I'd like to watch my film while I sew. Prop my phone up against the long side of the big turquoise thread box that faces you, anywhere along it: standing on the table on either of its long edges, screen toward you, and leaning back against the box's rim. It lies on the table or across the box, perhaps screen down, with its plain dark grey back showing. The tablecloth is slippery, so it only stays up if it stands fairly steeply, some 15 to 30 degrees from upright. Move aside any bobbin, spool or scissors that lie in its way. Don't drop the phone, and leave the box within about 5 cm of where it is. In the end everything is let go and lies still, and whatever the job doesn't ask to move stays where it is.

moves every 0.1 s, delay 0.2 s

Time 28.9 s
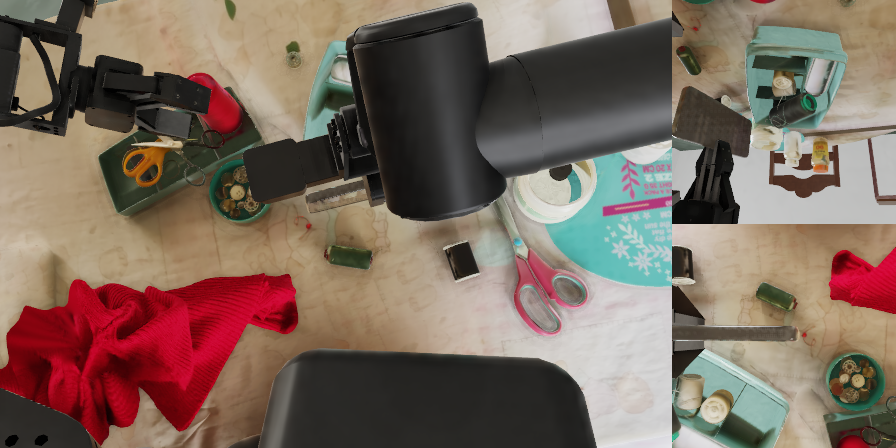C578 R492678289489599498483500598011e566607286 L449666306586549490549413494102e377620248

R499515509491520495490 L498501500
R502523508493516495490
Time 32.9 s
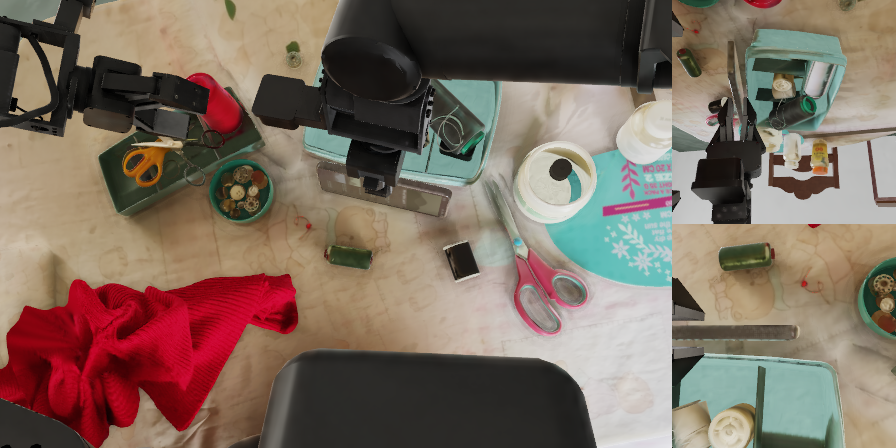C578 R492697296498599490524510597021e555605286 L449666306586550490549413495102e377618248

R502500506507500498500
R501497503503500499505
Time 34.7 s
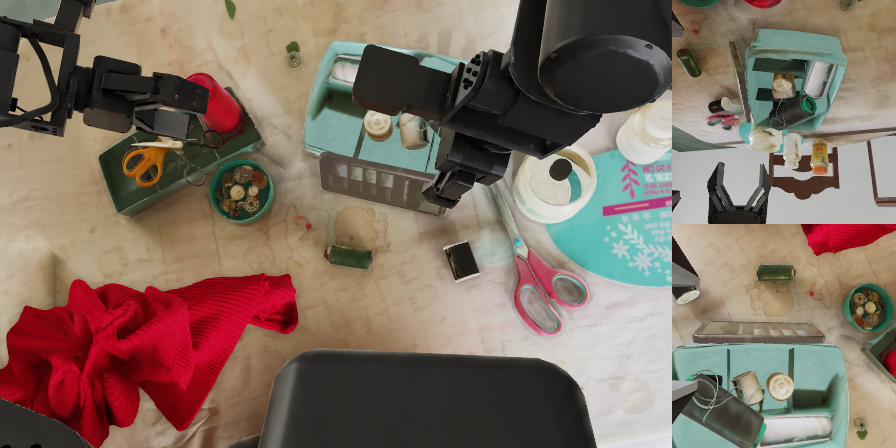C578 R508676295472596502524505597069e593599277 L449666306586550490549413495102e377618248

hold
hold
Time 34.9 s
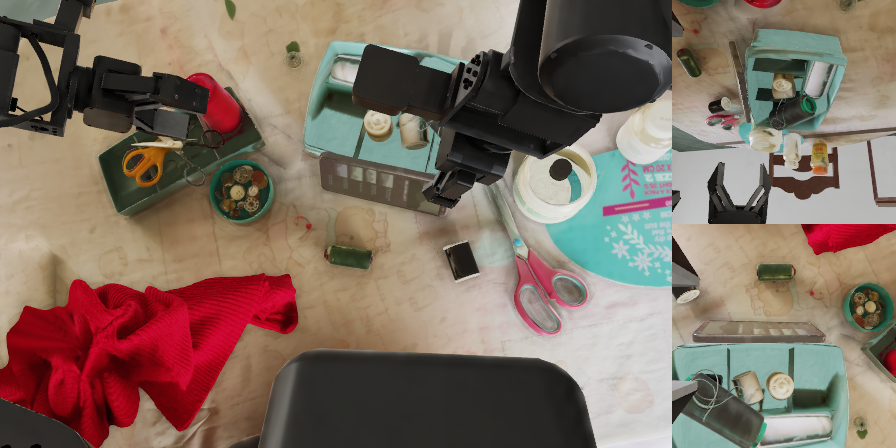C578 R508676295472596502524505597069e593599277 L449666306586550490549413495102e377618248

hold
hold
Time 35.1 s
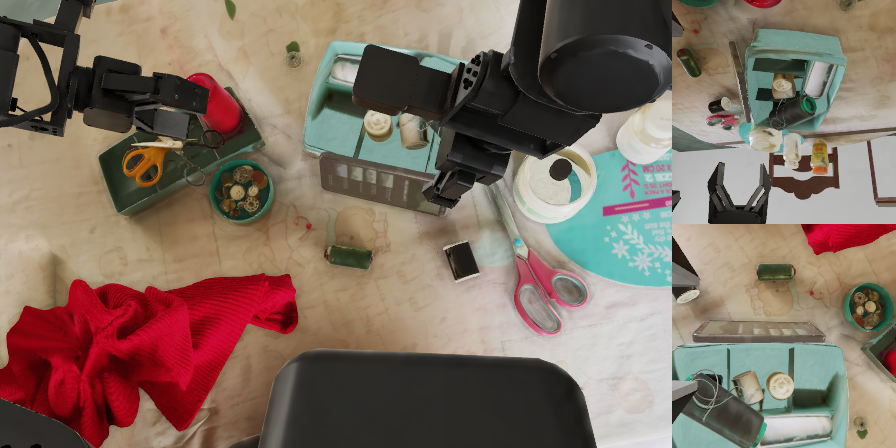C578 R508676295472596502524505597069e593599277 L449666306586550490549413495102e377618248

hold
hold
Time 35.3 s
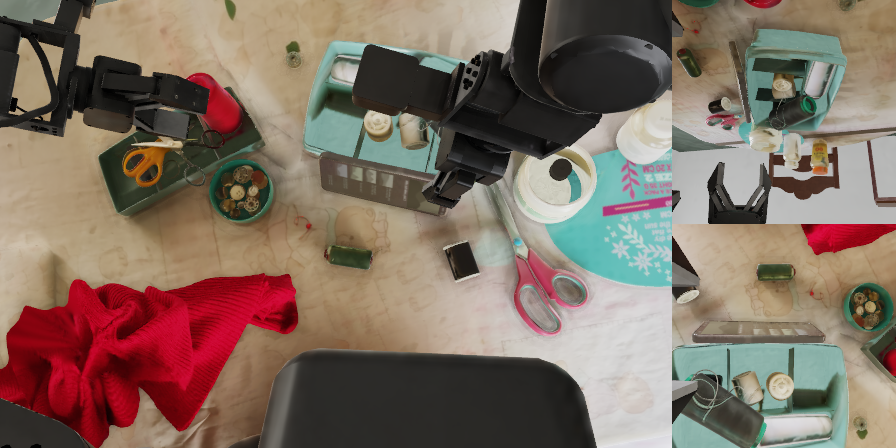C578 R508676295472596502524505597069e593599277 L449666306586550490549413495102e377618248

hold
hold
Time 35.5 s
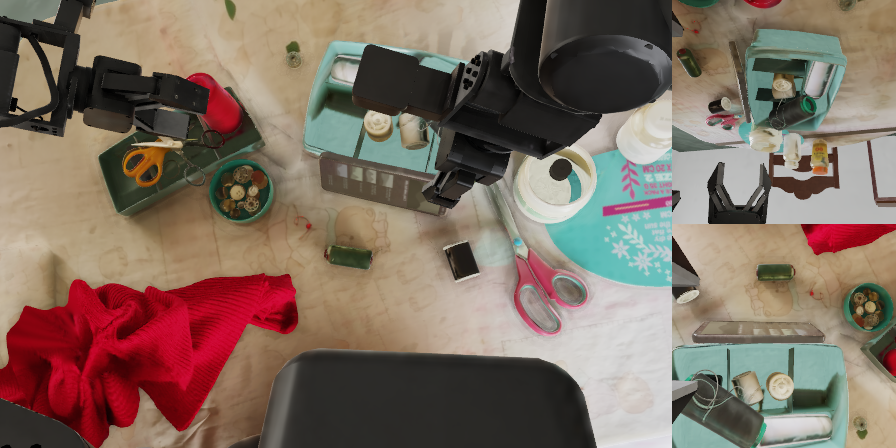C578 R508676295472596502524505597069e593599277 L449666306586550490549413495102e377618248

hold
hold
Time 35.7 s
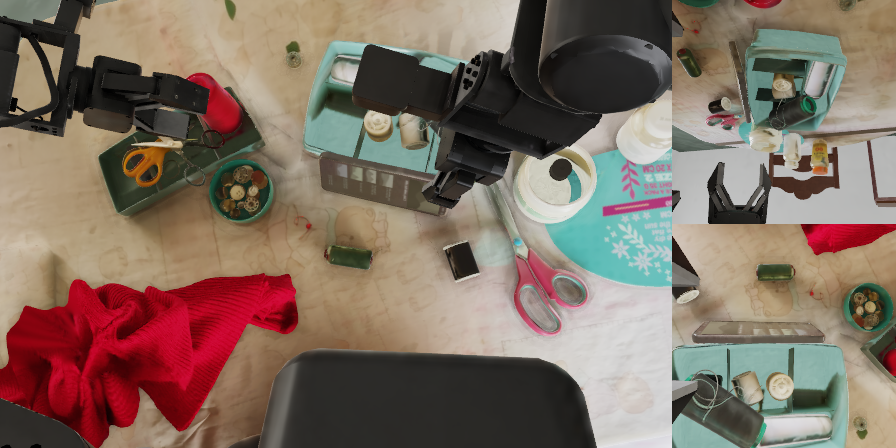C578 R508676295472596502524505597069e593599277 L449666306586550490549413495102e377618248

done
